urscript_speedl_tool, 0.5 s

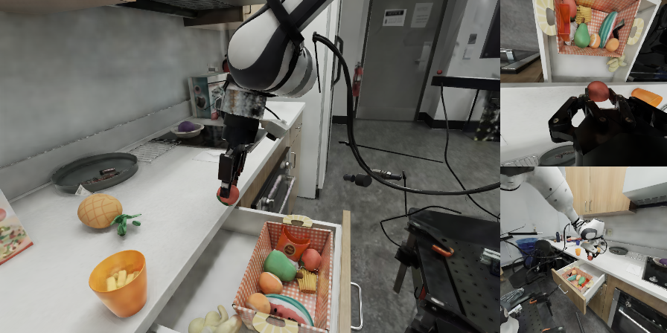R -63 294 483, -24 95 -22, -20 -27 -94, 49. Camera 577, -2 44 90, 100 4 0

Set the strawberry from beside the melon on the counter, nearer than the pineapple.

speedl(in_tool([-0.108, -0.038, -0.003, 0.07, -0.10, 0.05]), a=5)
rq_move(232)
